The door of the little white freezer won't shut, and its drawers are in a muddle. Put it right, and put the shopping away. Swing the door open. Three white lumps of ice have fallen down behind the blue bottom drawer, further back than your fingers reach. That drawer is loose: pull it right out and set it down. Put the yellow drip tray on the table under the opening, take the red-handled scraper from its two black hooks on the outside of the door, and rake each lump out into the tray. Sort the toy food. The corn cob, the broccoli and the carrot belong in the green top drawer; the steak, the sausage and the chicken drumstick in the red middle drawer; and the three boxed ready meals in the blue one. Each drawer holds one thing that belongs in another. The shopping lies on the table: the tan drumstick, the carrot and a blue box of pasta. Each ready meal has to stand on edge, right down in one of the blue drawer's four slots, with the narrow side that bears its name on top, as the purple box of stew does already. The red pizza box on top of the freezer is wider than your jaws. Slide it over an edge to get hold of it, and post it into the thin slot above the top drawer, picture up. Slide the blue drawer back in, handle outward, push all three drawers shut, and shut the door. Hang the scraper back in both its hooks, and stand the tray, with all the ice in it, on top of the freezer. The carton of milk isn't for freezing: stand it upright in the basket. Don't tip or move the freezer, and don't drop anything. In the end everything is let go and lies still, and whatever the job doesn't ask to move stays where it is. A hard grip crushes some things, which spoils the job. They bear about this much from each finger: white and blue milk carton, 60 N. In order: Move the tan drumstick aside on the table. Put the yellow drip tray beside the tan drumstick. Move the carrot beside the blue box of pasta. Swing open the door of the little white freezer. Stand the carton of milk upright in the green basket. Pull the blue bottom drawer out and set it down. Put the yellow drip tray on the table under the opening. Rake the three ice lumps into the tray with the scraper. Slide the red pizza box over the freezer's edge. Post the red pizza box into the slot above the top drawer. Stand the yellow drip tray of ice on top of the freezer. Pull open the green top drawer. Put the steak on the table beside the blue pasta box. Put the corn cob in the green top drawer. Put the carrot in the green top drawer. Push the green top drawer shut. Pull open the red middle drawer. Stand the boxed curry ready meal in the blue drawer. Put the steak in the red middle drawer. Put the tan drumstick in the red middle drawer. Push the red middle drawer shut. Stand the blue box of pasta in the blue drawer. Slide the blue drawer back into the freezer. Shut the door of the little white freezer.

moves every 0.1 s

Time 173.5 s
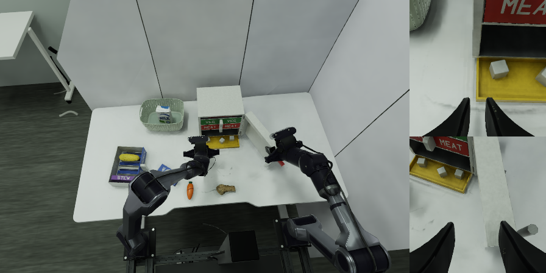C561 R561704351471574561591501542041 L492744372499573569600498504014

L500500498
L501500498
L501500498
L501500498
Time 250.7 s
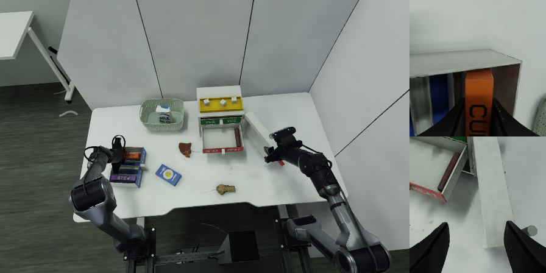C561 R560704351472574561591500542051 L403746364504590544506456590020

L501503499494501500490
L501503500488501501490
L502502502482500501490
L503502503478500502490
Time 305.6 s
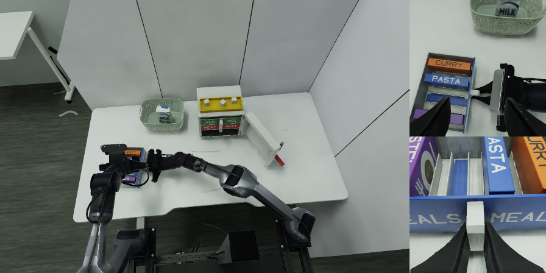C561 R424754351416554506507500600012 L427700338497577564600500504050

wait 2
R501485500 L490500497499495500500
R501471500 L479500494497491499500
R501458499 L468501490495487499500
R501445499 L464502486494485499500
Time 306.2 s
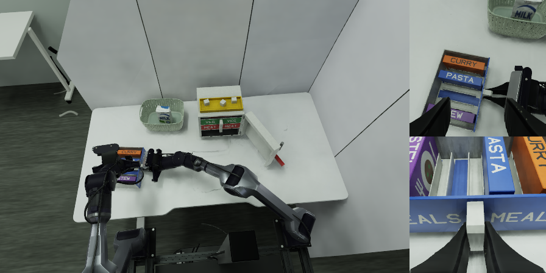C561 R426753350418557504506501600012 L420699337490577562599500516050

R499447500 L474504488494489499500
R506442495503505504490 L479504490494491499500
R513437491505509506490 L480504491495491499500
R513435492506511508490 L482505492495492499500
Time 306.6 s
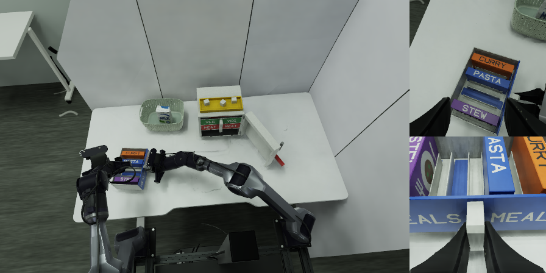C561 R432748346421561505510505599012 L412698333483579559596500528050

R511437491507512508490 L489505494496495499500
R513442490508514506490 L496505496496498499500
R517448488508515504490 L499505497497500499500
R519452488507516503490 L500505498497500499500
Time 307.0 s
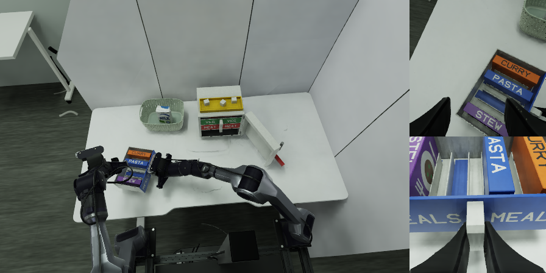C561 R439742340424563517524502597012 L410698332481579558595500530050

R523454486508515506490 L501505498497500499500
R526454486509516510490 L501505498497500499500
R524453487510516513490 L501504499
R526454495510518515490 L500503500
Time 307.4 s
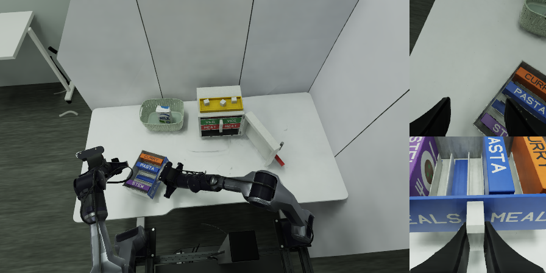C561 R451741332429564529538501592012 L410699332482581556595500530050

R531456503511519515490
R524458508510516514490
R524462512510516512490
R527465513511518511490
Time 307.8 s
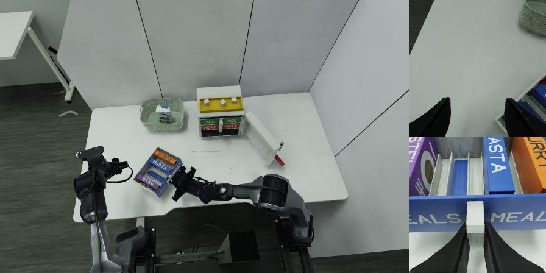C561 R462741332433560543554500584012 L410699332482581556595500530050

R524466511510516510490
R528468512510517510490
R531470512511518509490
R527470512511516509490
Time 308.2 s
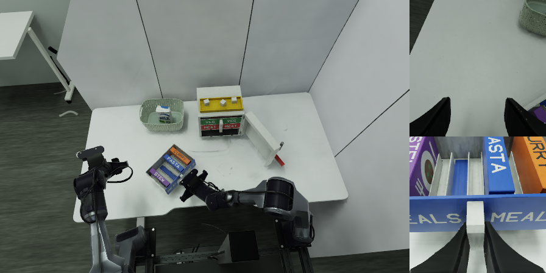C561 R474742333441558557568498573012 L410699332482581556595500530050

R529471512510517509490
R532472512510518509490
R528472511510516509490
R530474511510517509490
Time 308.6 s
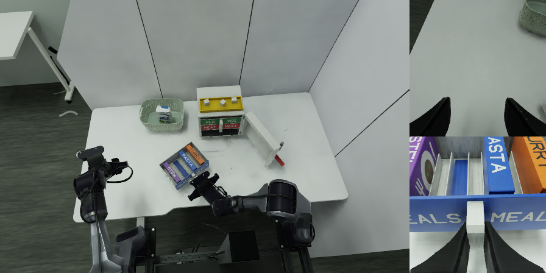C561 R485744335452556568580497560012 L410699332482581556595500530050

R533476511510518508490
R528475510510516508490
R531477510511517507490
R534478510511518507490
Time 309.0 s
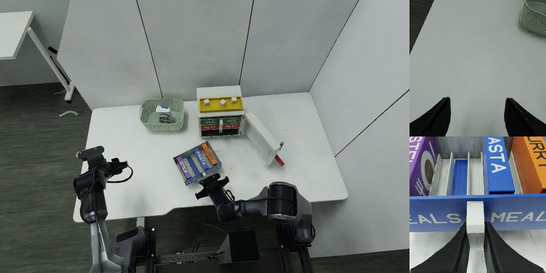C561 R497745336465553577590497544012 L410699332482581556595500530050

R530478509511515506490
R533481510510516506490
R536483509510517505490
R532483508510515504490
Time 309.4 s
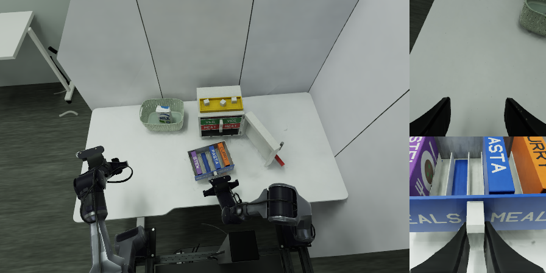C561 R509746338478551583597499526012 L410699332482581556595500530050

R530491514510514503490
R527497518510512503490
R521497518510509503490
R514496523510505502490
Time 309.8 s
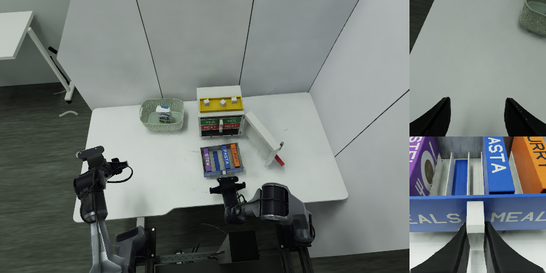C561 R517751340490551586599499512012 L410699332482581556595500530050

R505493526510502502490
R499491526510499502490
R496487522510498502490
R495484520510498502490
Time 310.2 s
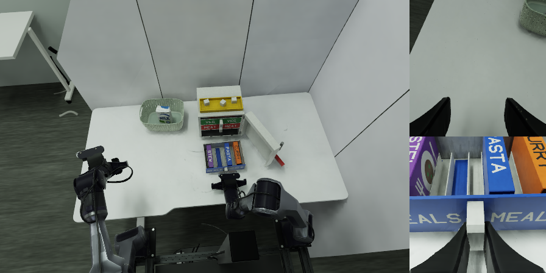C561 R519754346491549586599500510012 L410699332482581556595500530050

R496484519509498501490
R496485518509498501490
R496485517508499501490
R496486516508499501490
